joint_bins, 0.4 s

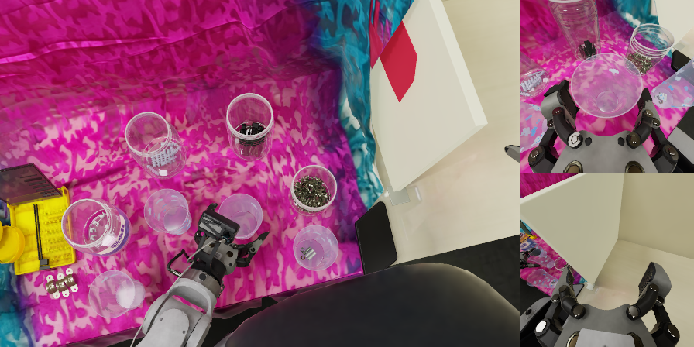R joints -96 -70 148 -118 -13 -48 74, 354 -440 347, 88 39 -28, 40 -92 -2, 121. L joints 94 -61 -52 -105 75 1 -9, 353 39 93, 70 -59 -40, -65 -76 0, 107. Camera 195 36 1046, 25 -6 -97, -23 -97 0

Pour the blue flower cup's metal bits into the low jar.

128 128 128 128 128 128 128 255 145 144 122 95 128 135 119 229
